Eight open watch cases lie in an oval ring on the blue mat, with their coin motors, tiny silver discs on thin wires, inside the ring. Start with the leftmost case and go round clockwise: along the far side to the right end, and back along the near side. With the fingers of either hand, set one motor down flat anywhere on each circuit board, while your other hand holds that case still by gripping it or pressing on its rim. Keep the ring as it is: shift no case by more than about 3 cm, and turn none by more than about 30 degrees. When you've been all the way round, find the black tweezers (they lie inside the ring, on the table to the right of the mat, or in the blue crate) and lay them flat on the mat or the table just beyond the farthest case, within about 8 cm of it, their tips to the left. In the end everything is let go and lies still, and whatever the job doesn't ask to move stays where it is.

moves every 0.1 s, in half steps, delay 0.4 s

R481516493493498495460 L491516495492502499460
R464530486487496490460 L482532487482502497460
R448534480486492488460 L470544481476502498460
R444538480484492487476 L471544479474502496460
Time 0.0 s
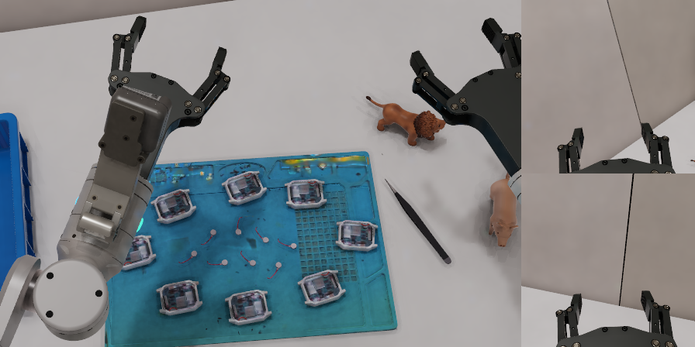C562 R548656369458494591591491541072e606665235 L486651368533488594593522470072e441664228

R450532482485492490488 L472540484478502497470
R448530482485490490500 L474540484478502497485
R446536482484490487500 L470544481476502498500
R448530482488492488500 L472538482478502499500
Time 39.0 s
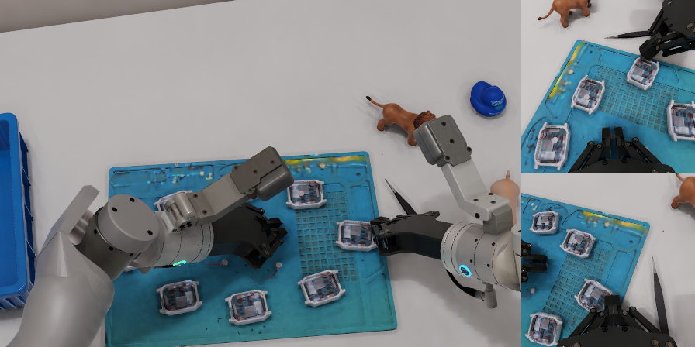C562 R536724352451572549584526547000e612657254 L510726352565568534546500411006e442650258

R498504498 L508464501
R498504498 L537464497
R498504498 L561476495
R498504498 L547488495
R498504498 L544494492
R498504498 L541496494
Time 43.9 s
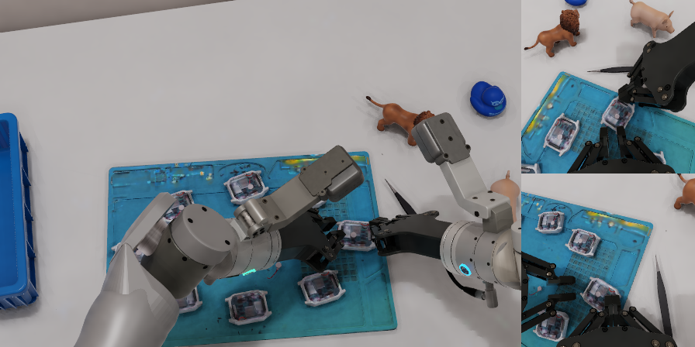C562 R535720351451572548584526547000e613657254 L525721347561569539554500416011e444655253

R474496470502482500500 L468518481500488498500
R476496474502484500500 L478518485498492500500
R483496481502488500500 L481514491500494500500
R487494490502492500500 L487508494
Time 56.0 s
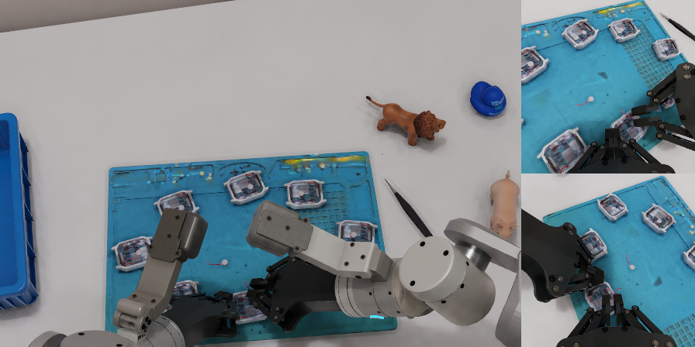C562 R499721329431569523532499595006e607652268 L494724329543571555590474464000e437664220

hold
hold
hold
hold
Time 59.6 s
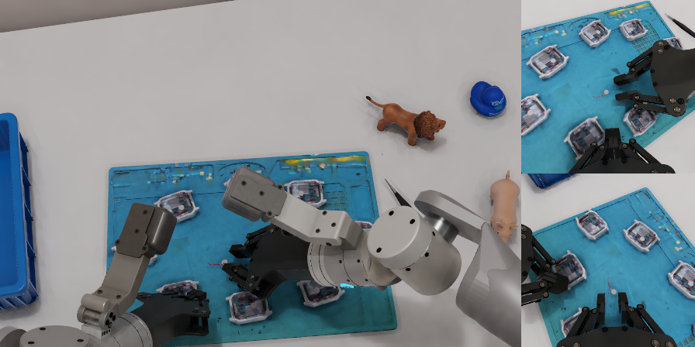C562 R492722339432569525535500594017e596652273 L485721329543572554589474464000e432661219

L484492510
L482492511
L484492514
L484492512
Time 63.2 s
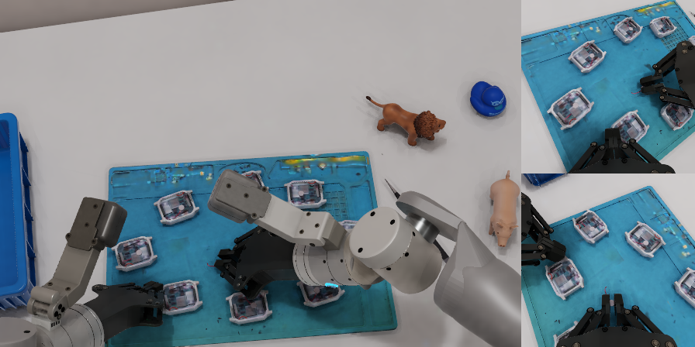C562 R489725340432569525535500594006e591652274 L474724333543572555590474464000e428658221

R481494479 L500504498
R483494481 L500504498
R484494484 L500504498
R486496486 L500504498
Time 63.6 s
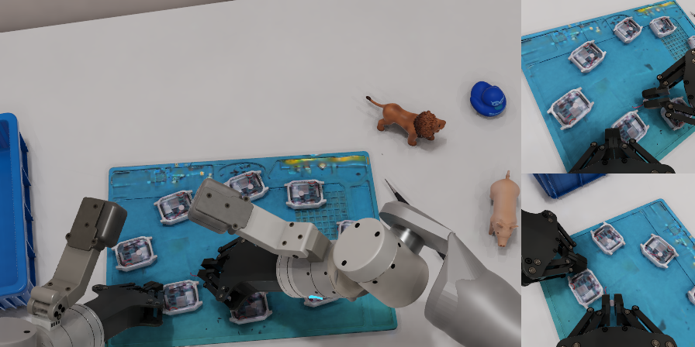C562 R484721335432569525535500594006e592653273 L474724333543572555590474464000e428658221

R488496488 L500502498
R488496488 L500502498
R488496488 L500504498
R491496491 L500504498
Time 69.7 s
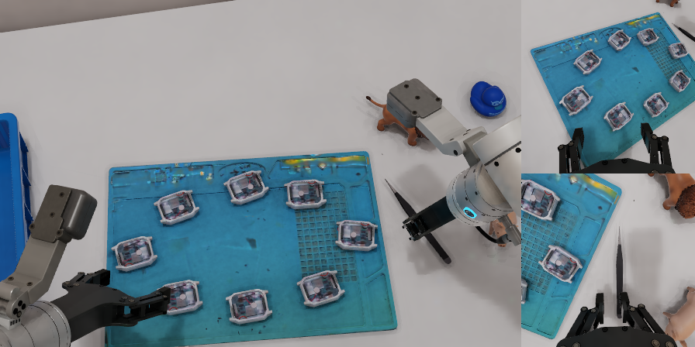C562 R550719349485596523585501552019e613641277 L470709328544572554589473464072e420653216

hold
hold
hold
hold
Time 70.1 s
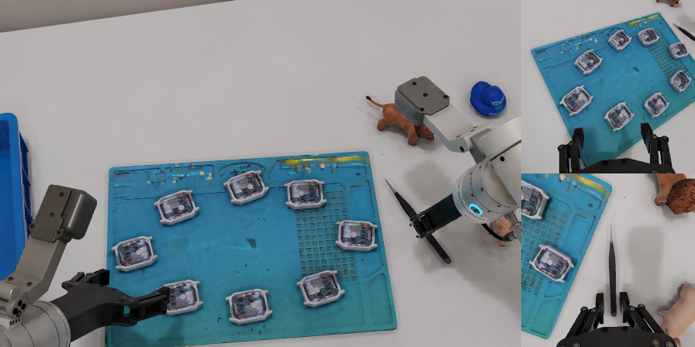C562 R552720350487597522586500551019e614638278 L469709328543572554589474464072e419652216

R502518500
R502538500
R502540498
R500534498e498488512
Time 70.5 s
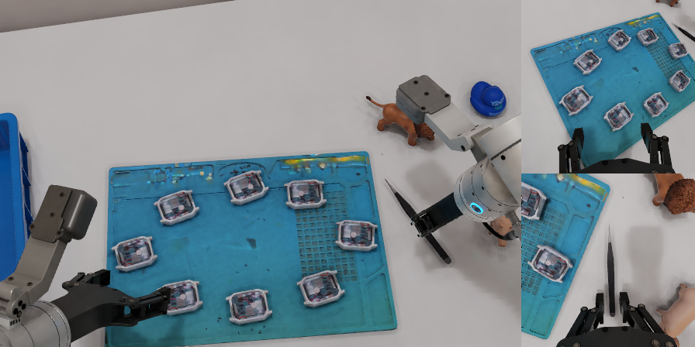C562 R553719350487597522586500551019e614638278 L470709328543572554589474464072e419652216

R500522498e502482514
R506510503
R505506505
R504506503
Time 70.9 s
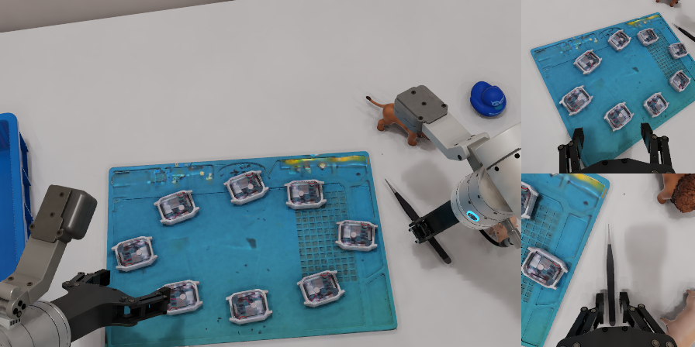C562 R552726350487597522586500551019e613638279 L470709328543572554589474464072e419652216

R502506500500500500487
R502506498500500498487e503490507
R504504499500500498492e503490505
R506502499
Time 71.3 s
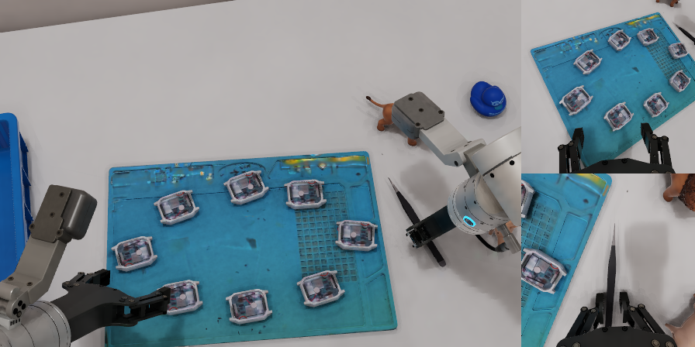C562 R552728350487597522586500551019e612636280 L470709328543572554589474464072e419652216

R506502499
R504502499
R502482498
R502462498
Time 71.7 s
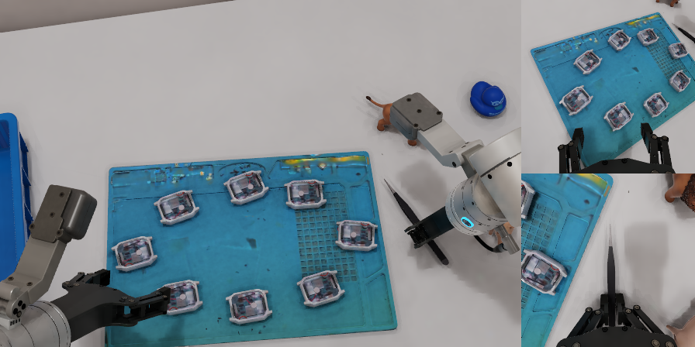C562 R552728350487597522586500551009e612635281 L470709328543572554589474464072e419652216

R476460515506486501500
R451470527510472499500
R441482528510466498500e469462542
R441486530512466498500e463458543
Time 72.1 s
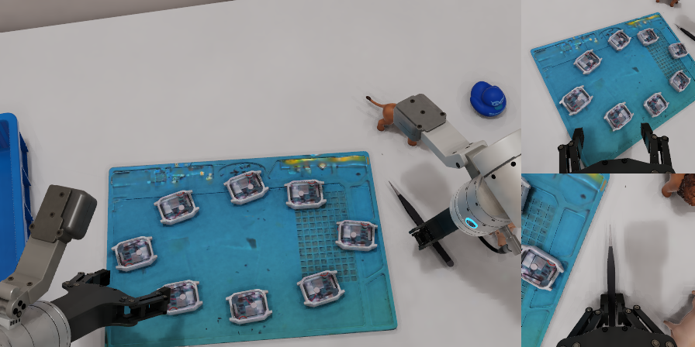C562 R554727350488597521586499551009e613635281 L470709328543572554589474464072e419652216

R446488534515464494500
R443490532513464494500
R441490532513464496500
R442488534513466496500
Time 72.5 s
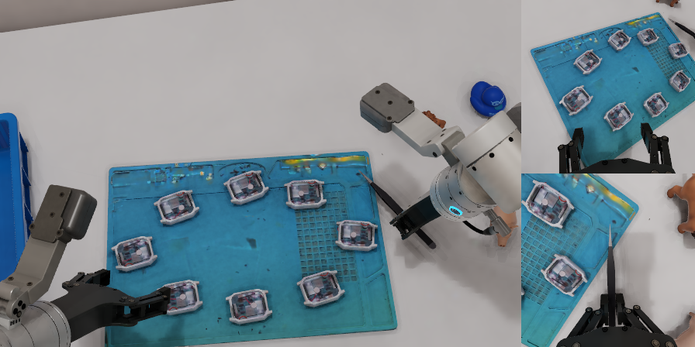C562 R545722353484596524575496566009e610630286 L470709328543572554589474464072e419652216

R445490532513466494500
R441490532515466494500
R443490530515466494500
R443490530513466494500
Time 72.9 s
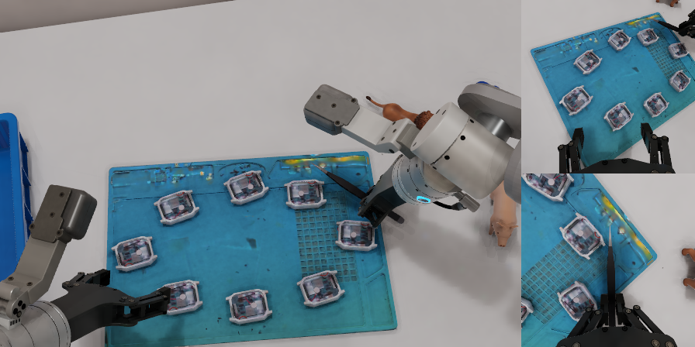C562 R534721359481594528555486582009e601625292 L470709328543572554589474464072e419652216

R443492532515466492500
R445492530515468492500
R465494517509480495500
R473492516509484497500
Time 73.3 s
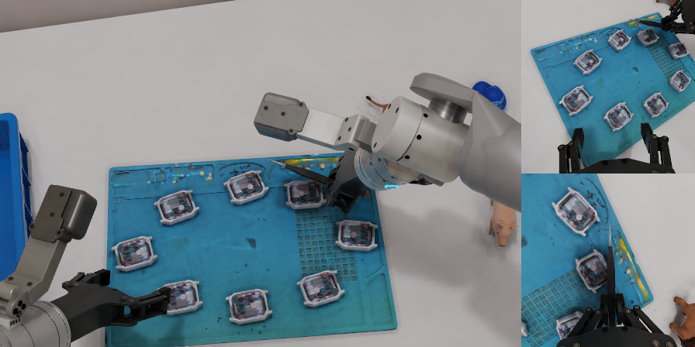C562 R523721365477592532532476592009e591621296 L470709328543572554589474464072e419652216

R471494518509482497500
R467494515507484497500
R474494514507486497500
R484494510504492499500
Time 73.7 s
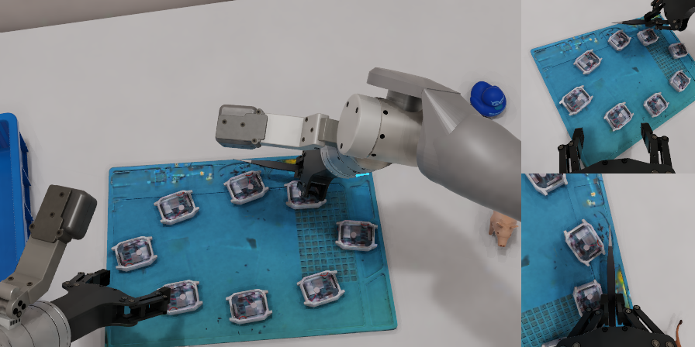C562 R514720369475590535514467594009e581620297 L470709328543572554589474464072e419652216

R487496508504494499500
R485496508504492499500
R481498505504490499500
R483500508504490499500
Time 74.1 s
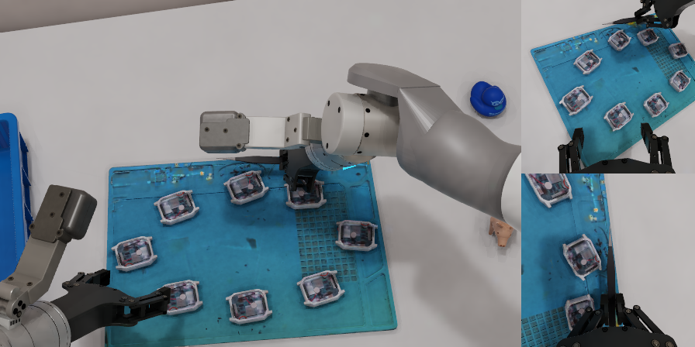C562 R509720372473589536503463593009e575620297 L470709328543572554589474464072e419652216

R483500506504492499500
R489500504
R494498501
hold
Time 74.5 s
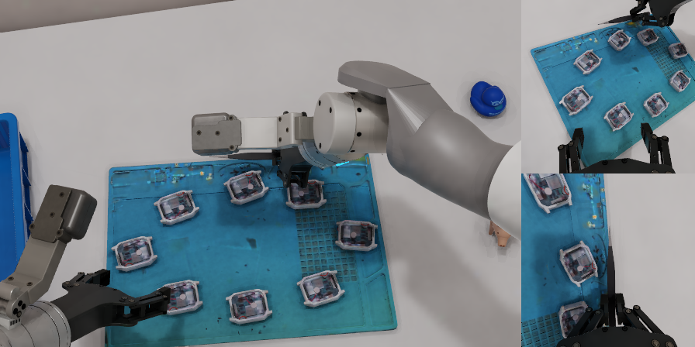C562 R507720373473588538498460592009e572621297 L470709328543572554589474464072e419652216

R496498499
R496498499
R496498499
R496498499
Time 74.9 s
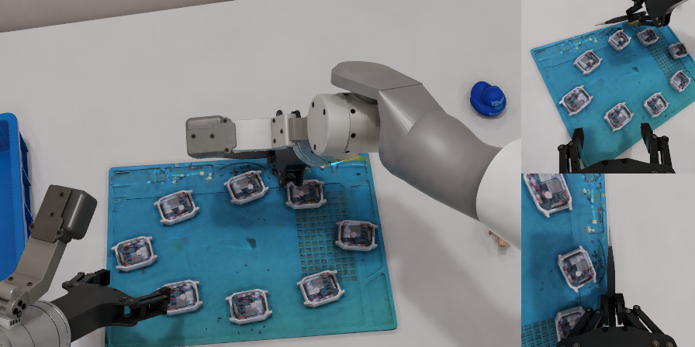C562 R506720374472588538495459591009e570621296 L470709328543572554589474464072e419652216

R496498499
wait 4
R500514502
R501530504
R504534501
R504526499
R504514501498500498507
R502506498498500498507
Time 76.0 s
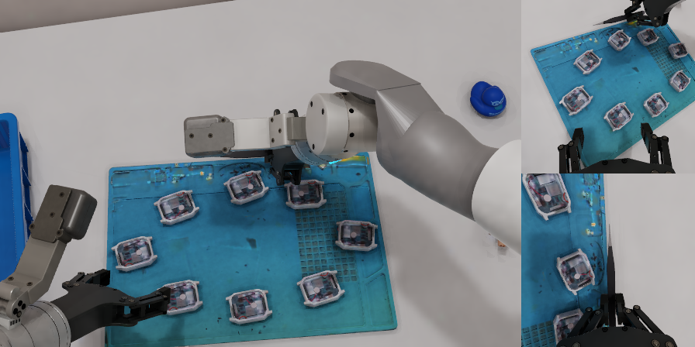C562 R505721375471588538495459591009e569622296 L470709328543572554589474464072e419652216

R502502500500500500505
hold
R504502501
R504502501
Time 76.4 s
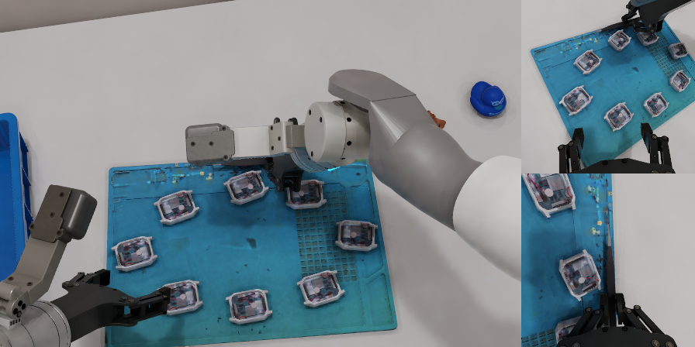C562 R505725374472588538495459591012e565625294 L470709328543572554589474464072e419652216

hold
R502482500
R502462500
R500434500
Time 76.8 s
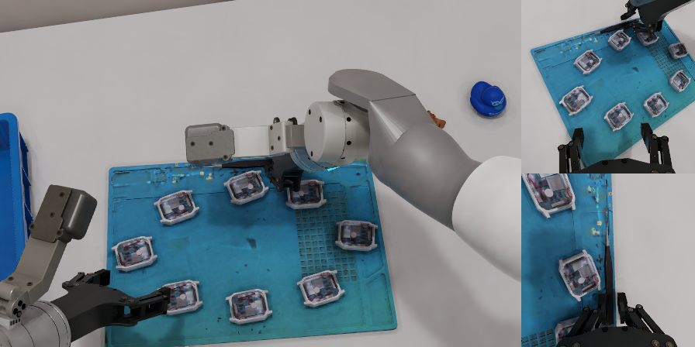C562 R505725375472588538495459591015e565625294 L470709328543572554589474464072e419652216

R499420494
R499414480500500500540
R501414468502500500540e571456513
R497446477502498502540e548480505
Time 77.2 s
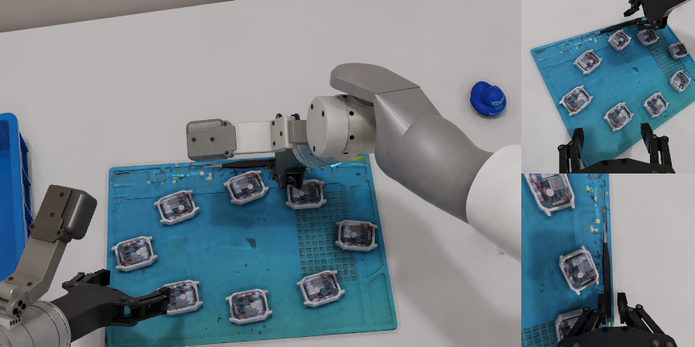C562 R506721374473589537495460591015e570621296 L470709328543572554589474464072e419652216

R493480491499498504527
R498498498500500500515
R500498500500500500506
hold
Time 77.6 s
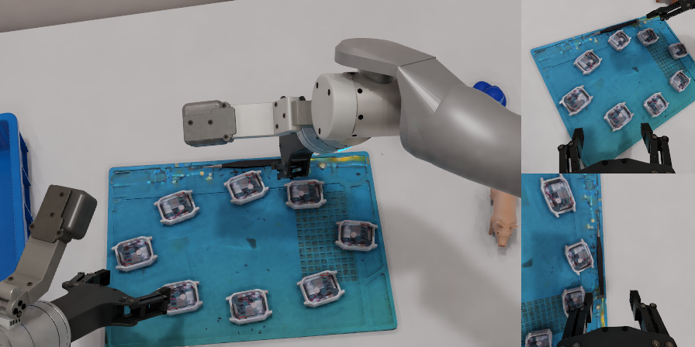C562 R507706370473588538495459591051e581612299 L470709328543572554589474464072e419652216

hold
hold
hold
hold
